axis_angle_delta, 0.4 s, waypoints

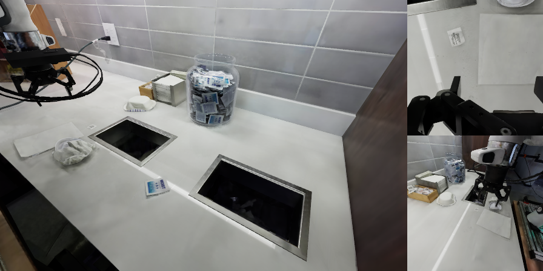R 396 171 124, 0 0 -100, -99 11 0, 88. Camera 236 -565 400, 67 43 -61, 56 -83 3

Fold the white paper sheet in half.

position: -0.2 -0.1 0.2; rotation: 0.70 0.10 0.71 0.2
